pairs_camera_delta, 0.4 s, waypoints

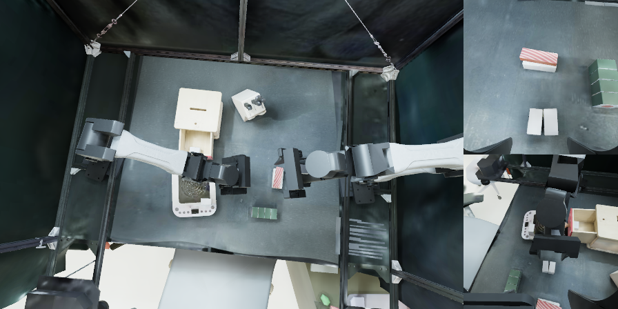R 136 64 789, -76 19 62, -10 -98 19, 74. L 16 82 994, 68 12 72, 1 98 -18, 74. Camera 1048, 0 -18 -98

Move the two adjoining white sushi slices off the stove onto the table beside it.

R: position x=+0 y=+0 z=+0 | L: position x=-9 y=+0 z=-11 rotation rx=-0.4 ry=+1.0 rz=-0.4 grip=-1
